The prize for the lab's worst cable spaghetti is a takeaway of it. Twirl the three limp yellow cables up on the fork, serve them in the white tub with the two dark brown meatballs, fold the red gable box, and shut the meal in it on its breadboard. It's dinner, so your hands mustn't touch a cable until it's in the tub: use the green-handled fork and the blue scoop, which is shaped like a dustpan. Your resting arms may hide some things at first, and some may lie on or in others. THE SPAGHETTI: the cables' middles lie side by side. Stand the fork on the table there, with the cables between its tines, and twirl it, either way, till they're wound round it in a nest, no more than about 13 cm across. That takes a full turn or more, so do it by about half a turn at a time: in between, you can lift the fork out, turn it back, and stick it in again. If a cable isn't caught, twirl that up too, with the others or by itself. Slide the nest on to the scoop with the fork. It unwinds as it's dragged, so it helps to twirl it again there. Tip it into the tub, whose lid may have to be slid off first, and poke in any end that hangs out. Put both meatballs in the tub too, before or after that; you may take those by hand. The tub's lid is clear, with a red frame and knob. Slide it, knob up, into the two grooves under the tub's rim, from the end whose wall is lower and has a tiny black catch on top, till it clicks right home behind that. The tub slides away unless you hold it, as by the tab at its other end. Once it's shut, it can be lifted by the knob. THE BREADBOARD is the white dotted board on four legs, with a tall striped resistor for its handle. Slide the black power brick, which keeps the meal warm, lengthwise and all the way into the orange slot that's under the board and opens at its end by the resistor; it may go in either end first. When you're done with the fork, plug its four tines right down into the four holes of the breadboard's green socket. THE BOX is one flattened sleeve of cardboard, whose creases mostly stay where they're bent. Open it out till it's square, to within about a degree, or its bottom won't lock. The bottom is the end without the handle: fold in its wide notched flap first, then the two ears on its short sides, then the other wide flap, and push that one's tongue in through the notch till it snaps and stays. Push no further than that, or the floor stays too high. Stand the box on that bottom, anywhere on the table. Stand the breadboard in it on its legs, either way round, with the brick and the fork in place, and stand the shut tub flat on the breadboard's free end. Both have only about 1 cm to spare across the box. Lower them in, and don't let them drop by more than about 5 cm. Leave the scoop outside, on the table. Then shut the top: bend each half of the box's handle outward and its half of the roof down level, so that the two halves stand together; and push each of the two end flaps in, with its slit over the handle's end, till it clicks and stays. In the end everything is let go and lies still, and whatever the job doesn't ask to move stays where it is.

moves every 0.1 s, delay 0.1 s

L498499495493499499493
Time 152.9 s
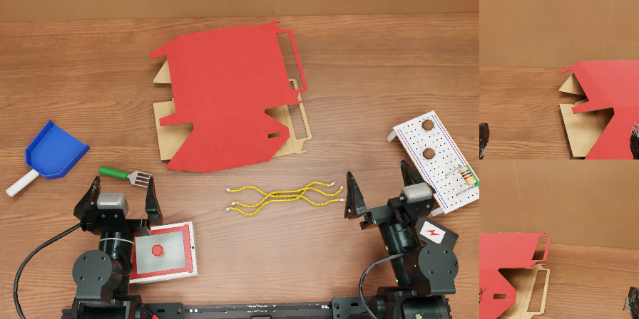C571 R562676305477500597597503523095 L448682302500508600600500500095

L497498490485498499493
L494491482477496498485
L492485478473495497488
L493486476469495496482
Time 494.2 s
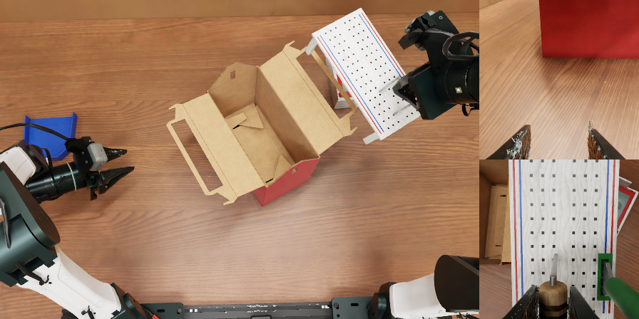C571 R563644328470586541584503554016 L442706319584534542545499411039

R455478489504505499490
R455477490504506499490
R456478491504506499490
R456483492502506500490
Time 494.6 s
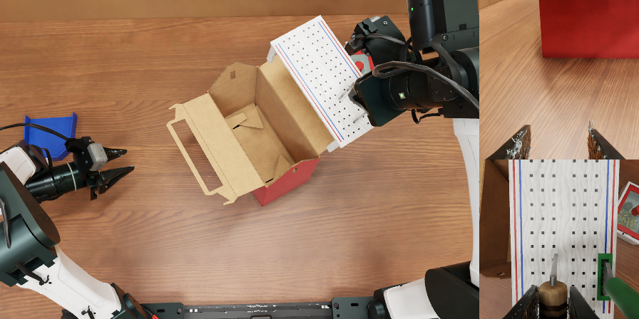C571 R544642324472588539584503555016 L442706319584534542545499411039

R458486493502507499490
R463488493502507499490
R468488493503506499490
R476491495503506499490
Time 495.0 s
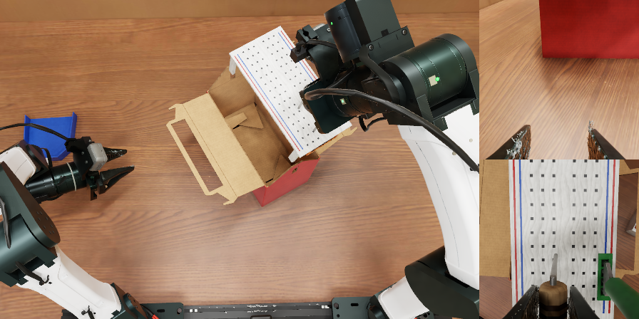C571 R528643320474590534584503555016 L442706319584534542545499411039

R480494496503506499490
R484494497503505499490
R487493497504504500490
R494489499505503501490
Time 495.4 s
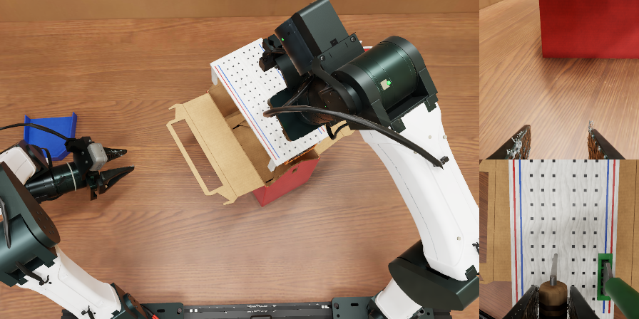C571 R519646318477592531585503553016 L442706319584534542545499411039

R500486501506503501490
R504488502506502500490
R505491502505501499490
R504491502505501499490
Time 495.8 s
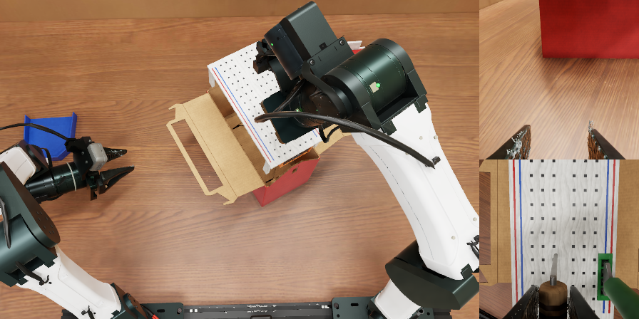C571 R518647317478592531586503551016 L442706319584534542545499411039

R504490502505501500490
R504490502505501500490
R504490501505500500490
R504490501505500500490
R504490501505500500490
R504490501505500500490
R504490501505500500490
R503490501505500500490
R503490501505500500490
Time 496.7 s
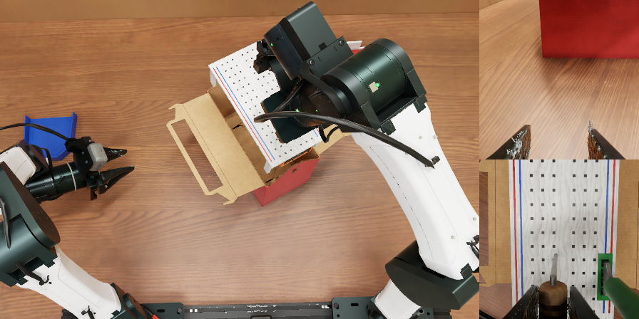C571 R518647318479592532586502551016 L442706319584534542545499411039

R503490501504500500490
R503490500504500500490
R503490500504500501490
R501496503503501500490
R499502506502501499490
R498507507500501498490
R497511508499501497490
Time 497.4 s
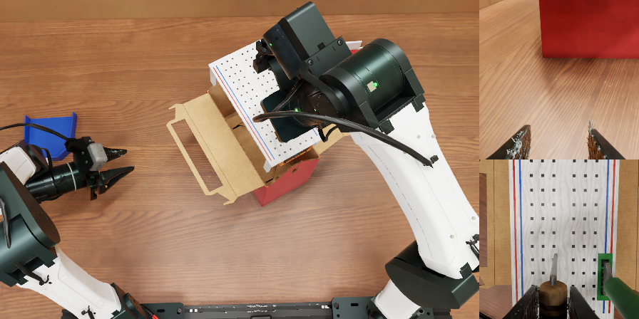C571 R518647318479592532586502551016 L442706319584534542545499411039

R498515508498501497490
R499516507498501497490
R500513506498501498490
R501512506499501498490
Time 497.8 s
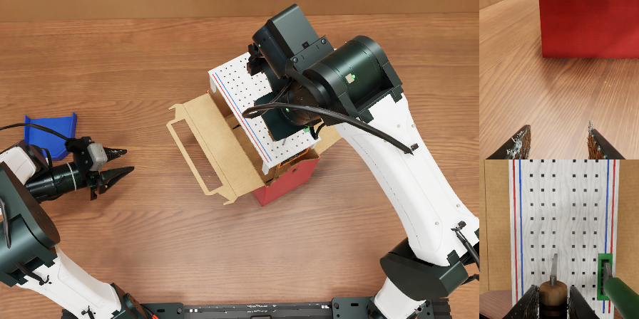C571 R516653320482594528586501550016 L442706319584534542545499411039

R501506505
R501501503
R501496502
R501495501
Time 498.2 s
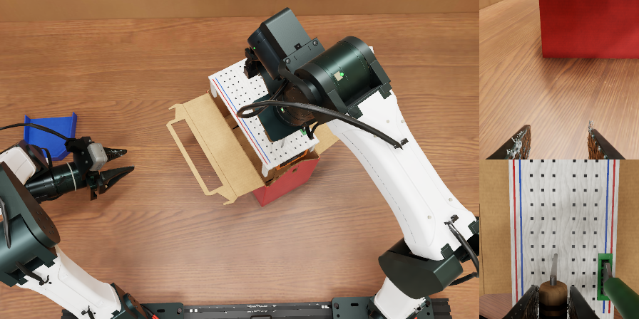C571 R516656321484595526586501550016 L442706319584534542545499411039

R501495501
R501495502
R502495502
R502495502
R502495502
R502495502
R502495502
R502496502
R502495502
R501496502
R501495501
R501496501
R501496501
R501494502
R502492502503500500490
R501492502504500500490
R501493502503500500490
R501495501
R501496501501500501490
R501496501
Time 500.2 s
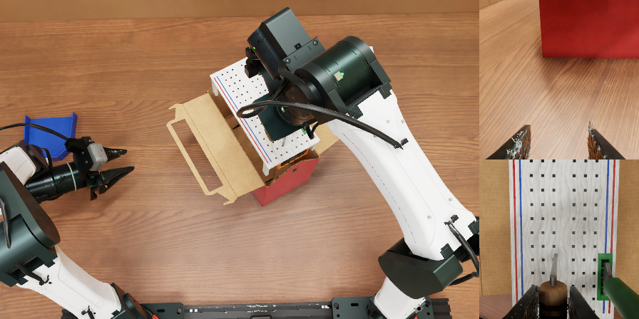C571 R516656321484595527587500550016 L442706319584534542545499411039

R500496500
R499496500
R499496500
R500496500
R500496500
R500496500
R500496500
R500496500
R499496500
R499496500
R499496500
R499496500
R499495500
R499494500502500501490
R500495500
R500497500
R501498500
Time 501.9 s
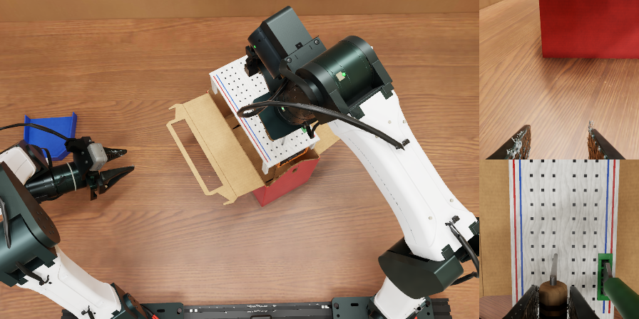C571 R516656321484595528587500550016 L442706319584534542545499411039

R501500500500500500490
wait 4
R502499498501500501490
R504499497502501502490
R504503496
R505504494
R505506495
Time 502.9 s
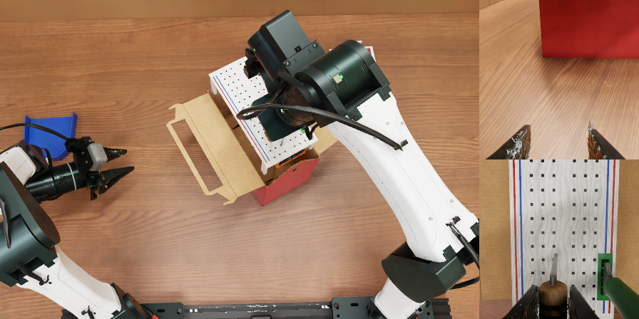C571 R516658321484595528587500550016 L442706319584534542545499411039

R504508495
R504510495
R504510496
R504509496
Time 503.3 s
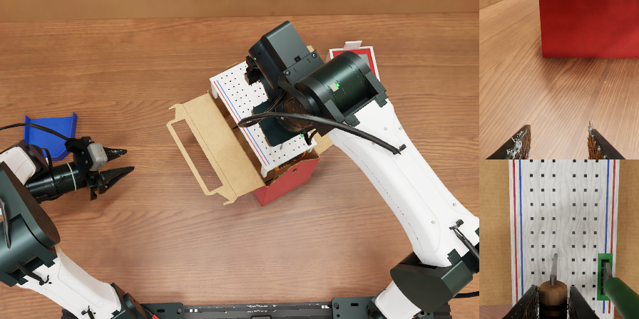C571 R516662321483594528587500550016 L442706319584534542545499411039

R504509495
R504508495
R504507495
R504503496
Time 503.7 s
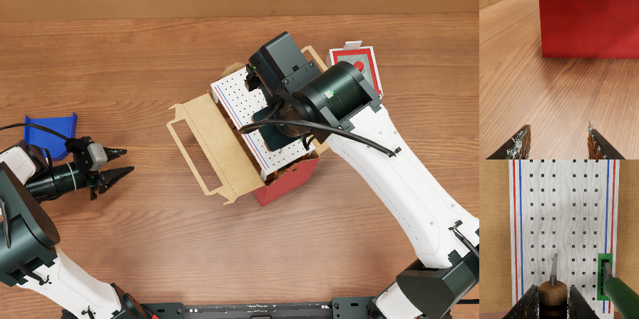C571 R516667321483594528587500550016 L442706319584534542545499411039

R504499496
R502500497500500500490
R501503498
R501503498
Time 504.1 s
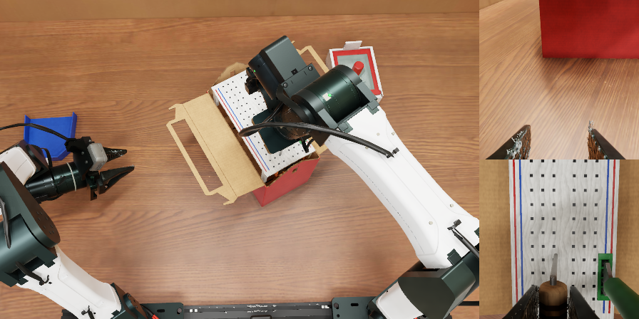C571 R516669321484595528587500550016 L442706319584534542545499411039

R502502498
R502500497
R502500497
R502500497
R502500497
R502500497
R502500497
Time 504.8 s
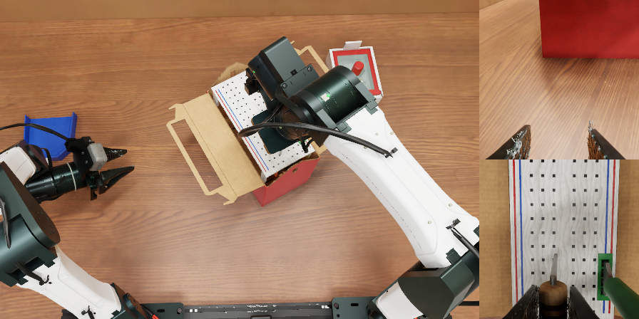C571 R516669321484595528587500550016 L442706319584534542545499411039

R502498498
R502497498
R502496498
R502496498
R502496498
R502499497
R502502496502500501490
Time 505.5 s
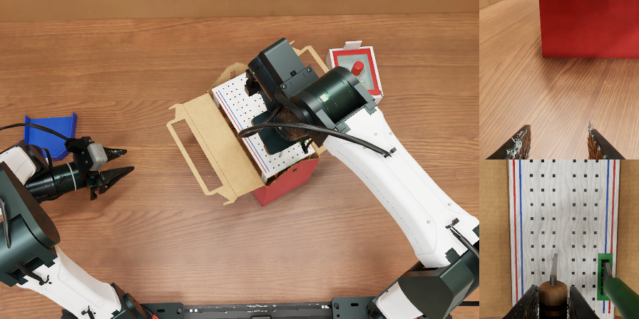C571 R516670321484595527587500550016 L442706319584534542545499411039

R502507497
R503512497
R503515498
R503517497
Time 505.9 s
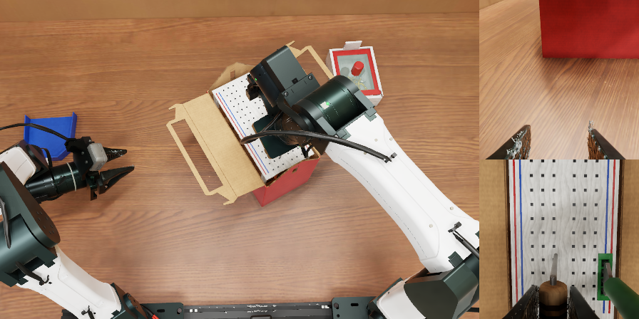C571 R517673320483594529587500550016 L442706319584534542545499411039

R502518498
R502519498
R503519498
R503519498
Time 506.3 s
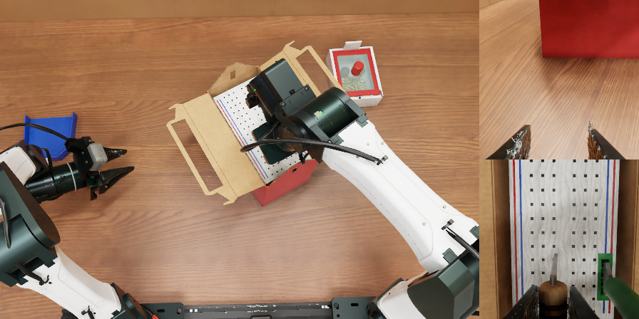C571 R517681320483594529587500550016 L442706319584534542545499411039

R502519498
R502519498
R502520498
R502519498
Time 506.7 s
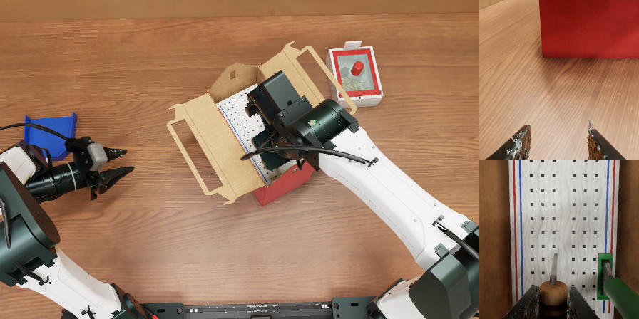C571 R517689320483594529587500550016 L442706319584534542545499411039

R502519498499500499490
R502519499
R502519500
R501521499
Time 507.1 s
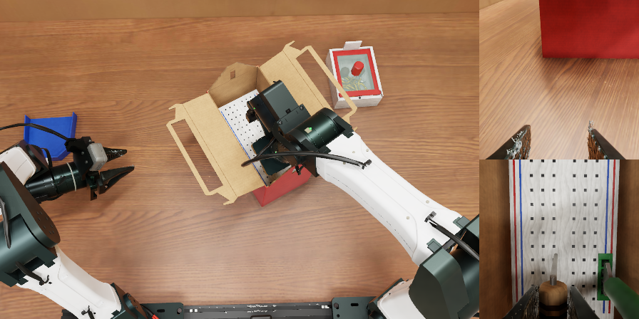C571 R517694320483594529587500550016 L442706319584534542545499411039

R502522498497500498490
R502521499497500498490
R501517499498500498490
R501515499497500498490
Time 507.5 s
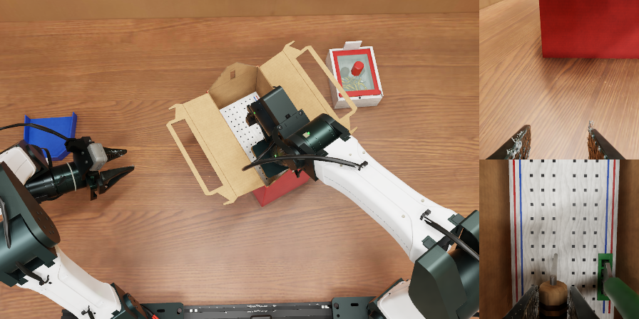C571 R517698320483594530587500550016 L442706319584534542545499411039

R502512498497500498490
R501509499
R501509499
R501509499
R501509499
R501509499
R501509499
R501509499
R501509499
R501509499
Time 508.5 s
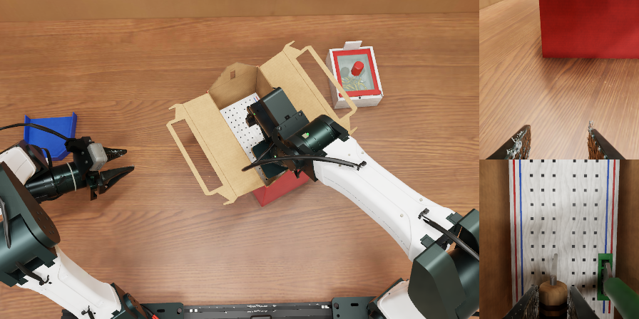C571 R517699320483594529587500550016 L442706319584534542545499411039

R501508499
R501507499
R501506499
R501506499
R501506499
R501506499
R501506499
R501506499
R501506499
R501506499
R501506499
R499497502501500501519
R497489504503500502519
R497488504503500502515
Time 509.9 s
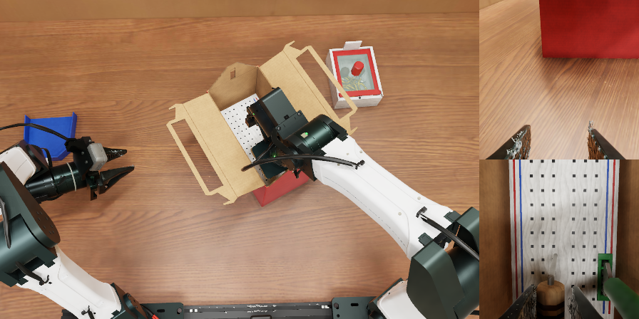C571 R517699320483594529587500550026 L442706319584534542545499411039

R497487504503500502500
R498479504503500502500
R498471503503500502500
R498459502503500502500
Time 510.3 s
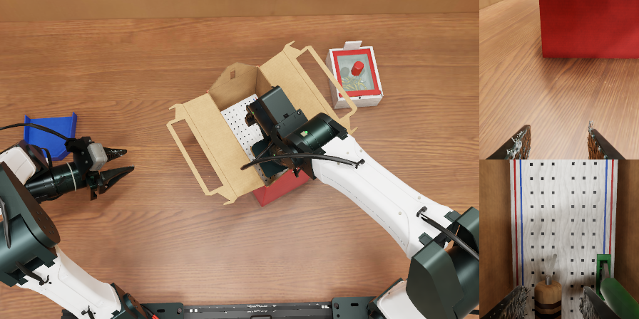C571 R517697320483594528587500550033 L442706319584534542545499411039

R499450502503500502500
R498442503503500502500
R497439504503500502500
R497435505503500502500
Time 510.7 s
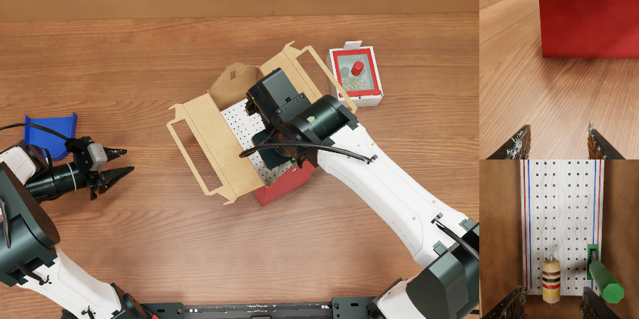C571 R517684320484595527587500550033 L442706319584534542545499411039

R499435505503500502500
R518448516505504503500
R538461527508508504500
R556484532506511502505
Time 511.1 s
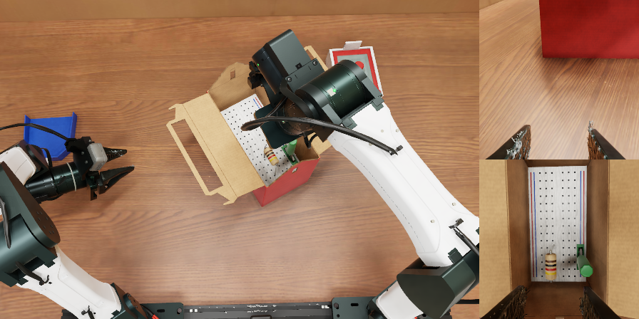C571 R519666324484594530588500547033 L442706319584534542545499411039

R561497530505510501505
R560504532504509501505
R560509531502509501500
R558502535505509502500
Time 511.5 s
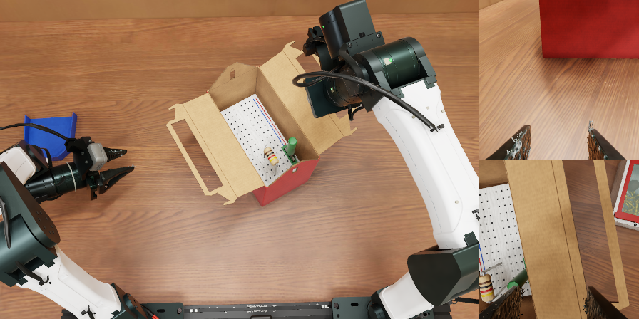C571 R544666339490592538596499529040 L442706319584534542545499411039

R556500537506508502500
R556501537506508502506
R556498538507509502506
R553503540507508502500
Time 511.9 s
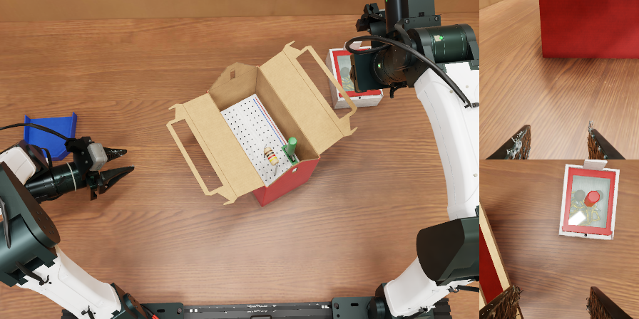C571 R562670351494591542599499516044 L442706319584534542545499411039

R549510542506508502500
R531534537503506502500
R514553531500504501500
R496563523
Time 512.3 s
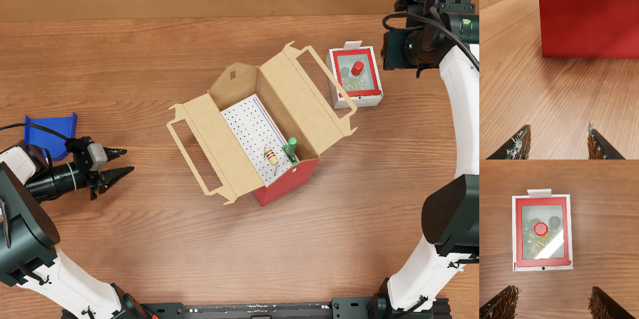C571 R579677366499587549600499504045 L442706319584534542545499411039

R488568518496500500500
R487558515
R486547512
R491532508
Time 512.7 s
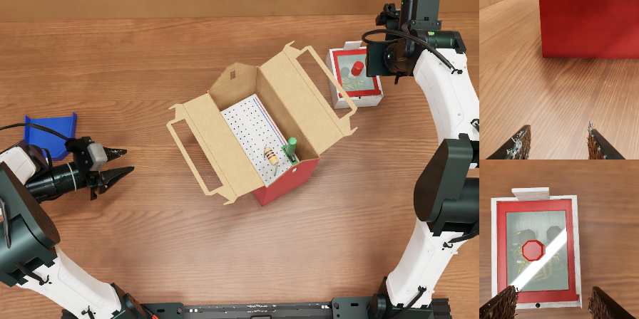C571 R577698374498588547600499505045 L442706319584534542545499411039

R493523505
R494513501
R494506499
R495499498500500501500
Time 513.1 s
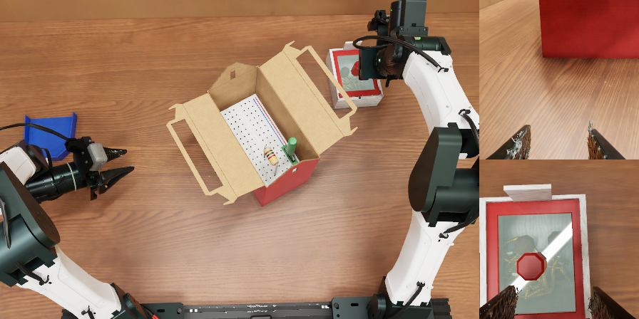C571 R576705377499588547600499504045 L442706319584534542545499411039

R496495499501499502500
R496495499
R497495499
R496495499
R495495499
R496495499
R498496499
R498496499
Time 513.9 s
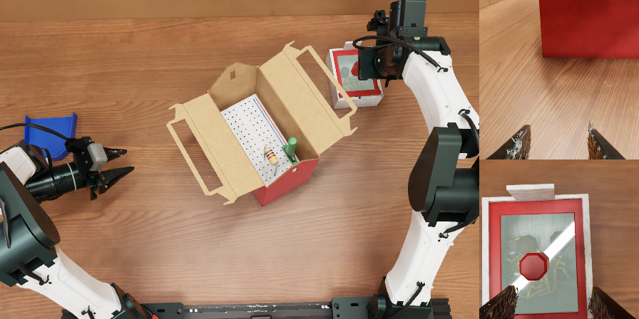C571 R576705377498588547600500505045 L442706319584534542545499411039

R498495499
R498496499
R498496499
R499496499
R499496499
R498496499
R498496499
R498496499
R493505500501498500500
R487514501500496500500
R483520503499495501500
R482523506499495501500
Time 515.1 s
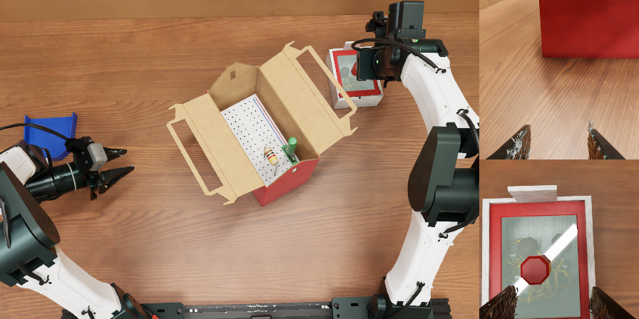C571 R575706378497588548600500506045 L442706319584534542545499411039

R486523509499496500500
R490518512500497500500
R493513513
R494509515502498500500
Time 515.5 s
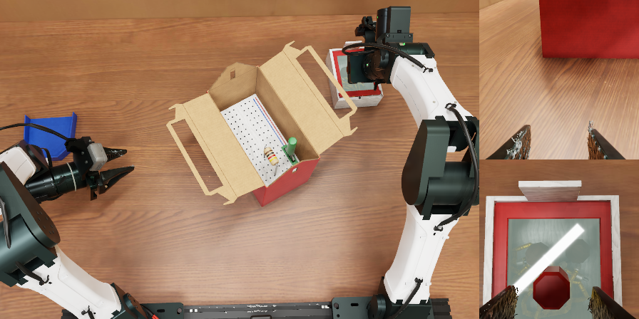C571 R571713379495588547600501508045 L442706319584534542545499411039

R495502512503498500500
R495499509503498500500
R497499505501499499500
R499503501
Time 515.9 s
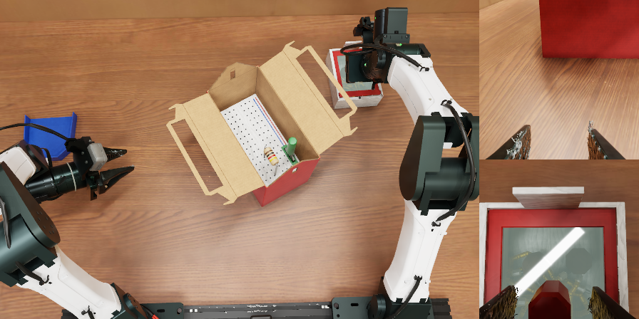C571 R571715381495588548600501508045 L442706319584534542545499411039

R499503501
R499503501
R499503500
R499503500
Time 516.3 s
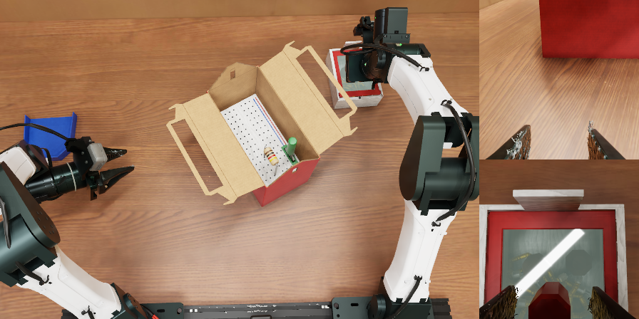C571 R571715382495587548600501508045 L442706319584534542545499411039

R499503500
R499503500
R499503500
R499503500
R499503500
R499503500
R499503500
R499503500
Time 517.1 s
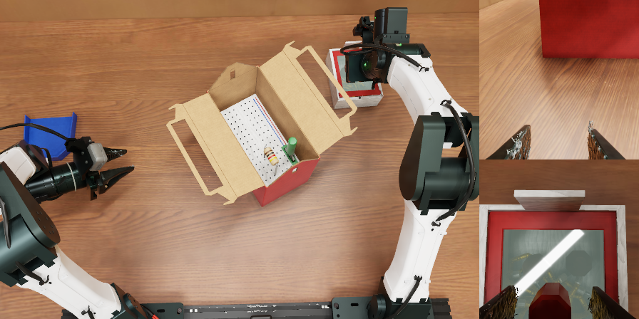C571 R571715382495587548600501509045 L442706319584534542545499411039

R499502500
hold
hold
hold
R499502500
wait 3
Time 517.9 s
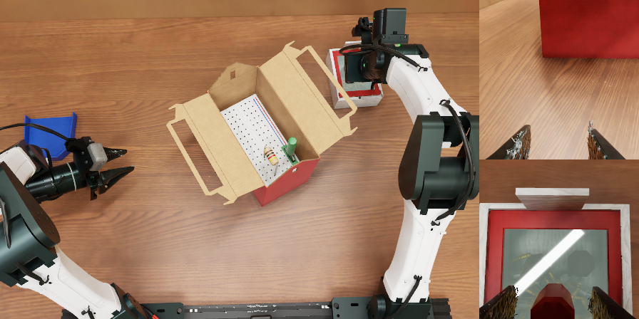C571 R571716382495588548600501509045 L442706319584534542545499411039

hold
hold
R500500500499501500460
R500499500499501500460
R500499500500501500479
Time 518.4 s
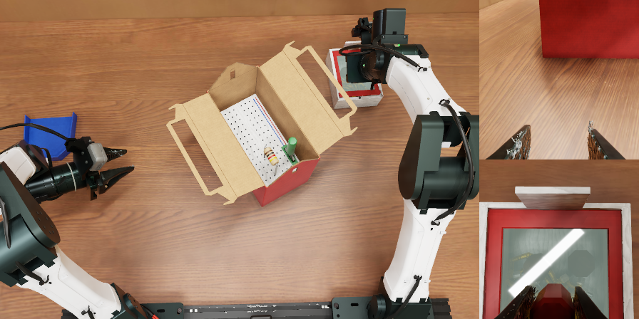C571 R571716382495588548600501509022 L442706319584534542545499411039

R500499501500501500480
R500499500500501501480
R500499500500501501480
R505481500501501501490
R510464500503502501490
R513450498503502501490
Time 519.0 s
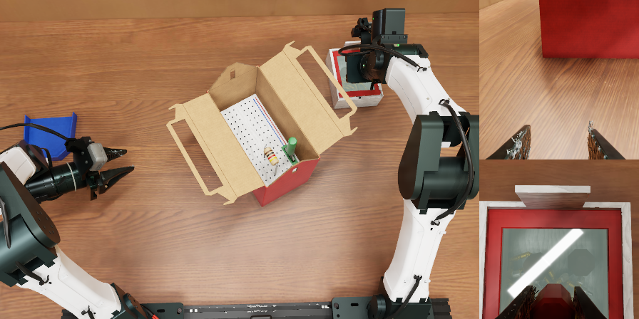C571 R571716381495588547600500509022 L442706319584534542545499411039

R514437498505501501490
R516424498508501501490
R517413500511500501490
R515402497514496501490
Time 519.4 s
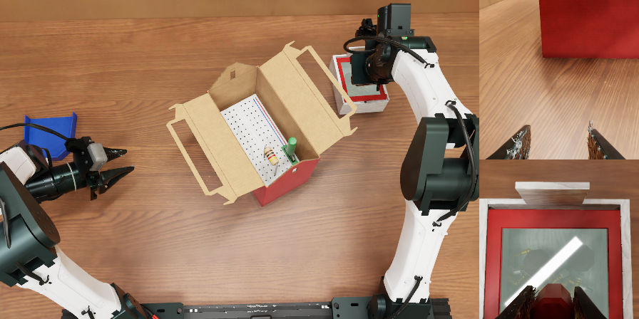C571 R574712375496593537600501509022 L442706319584534542545499411039

R513394494516493501490
R511393486516489501490
R510396481516487502490
R509400477515485502490
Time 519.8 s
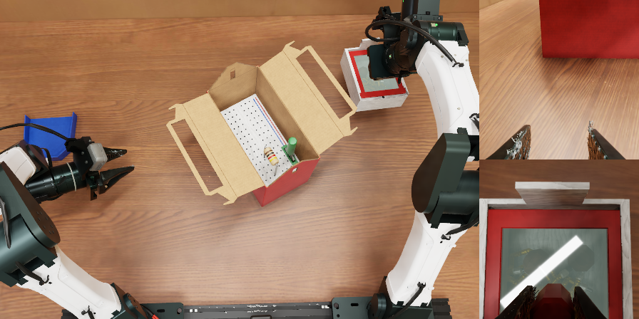C571 R577694369492592538599501517022 L442706319584534542545499411039

R508403476514485502490
R506405475515484501490
R505406474516484501490
R504411472514483502490
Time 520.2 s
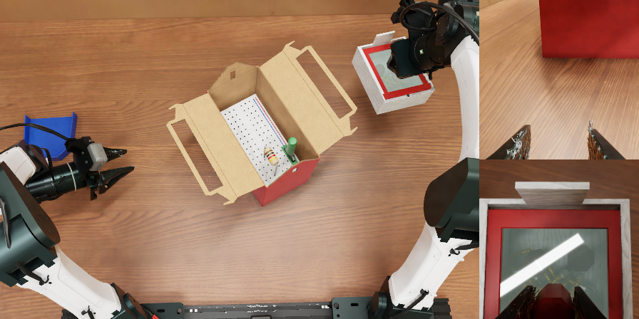C571 R580679361486592536596503528022 L442706319584534542545499411039

R505417473513483502490
R491422474514484502490
R477430476513485502490
R462449478510490502490
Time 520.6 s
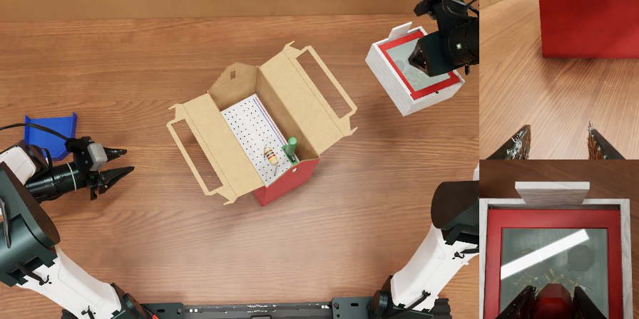C571 R582661352480591536591503542022 L442706319584534542545499411039

R451461482510494502490
R444471484508497502490
R447472481507501503490
R451471482507504503490
